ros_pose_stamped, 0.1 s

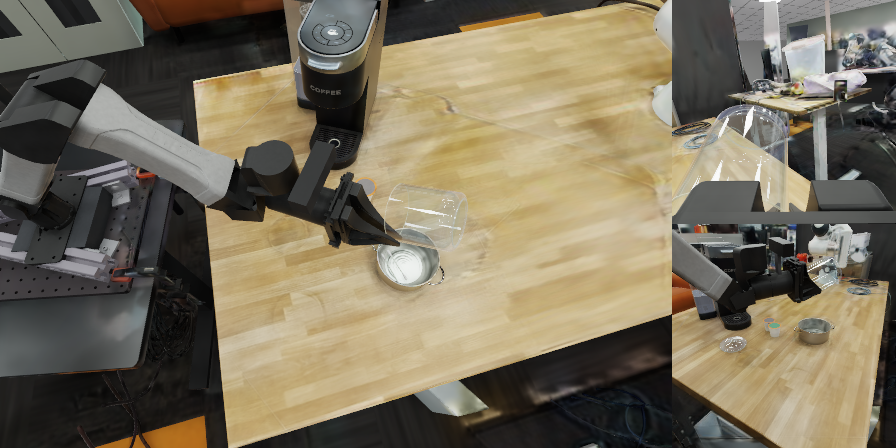R 642 -154 198, 89 -44 9, -43 -90 -11, 6. Camera 542 -358 664, 3 45 -89, 100 -7 -1
pose: {position: {x: 0.6420, y: -0.1542, z: 0.1983}, orientation: {x: 0.650, y: -0.188, z: 0.725, w: 0.129}}
gripper: {position: 0.0063}

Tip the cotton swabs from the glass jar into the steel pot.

pose: {position: {x: 0.6188, y: -0.1420, z: 0.1774}, orientation: {x: 0.702, y: -0.297, z: 0.640, w: 0.101}}
gripper: {position: 0.0000}
